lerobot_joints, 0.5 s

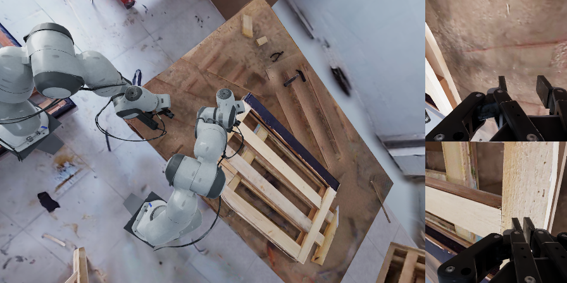R joints 54 30 -47 -112 -22 133 25, 631 -384 175, 14 -58 -80, 0 81 -59, 9. L joints -16 21 -30 -140 -5 198 -35, 442 -76 147, 39 -53 -76, 10 84 -54, 40. Camera -12 8 1405, 36 -26 -90, 55 -72 43
{"right_j1.pos": 53.6, "right_j2.pos": 29.6, "right_j3.pos": -46.5, "right_j4.pos": -112.5, "right_j5.pos": -22.1, "right_j6.pos": 132.9, "right_j7.pos": 25.2, "right_grip.pos": 10, "left_j1.pos": -15.5, "left_j2.pos": 21.4, "left_j3.pos": -30.5, "left_j4.pos": -139.6, "left_j5.pos": -4.7, "left_j6.pos": 198.4, "left_j7.pos": -35.5, "left_grip.pos": 46}

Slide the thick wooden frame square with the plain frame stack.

{"right_j1.pos": 55.6, "right_j2.pos": 36.2, "right_j3.pos": -44.6, "right_j4.pos": -109.5, "right_j5.pos": -20.9, "right_j6.pos": 131.4, "right_j7.pos": 31.0, "right_grip.pos": 10, "left_j1.pos": 4.8, "left_j2.pos": 12.9, "left_j3.pos": -46.5, "left_j4.pos": -145.3, "left_j5.pos": 2.5, "left_j6.pos": 189.9, "left_j7.pos": -40.9, "left_grip.pos": 77}
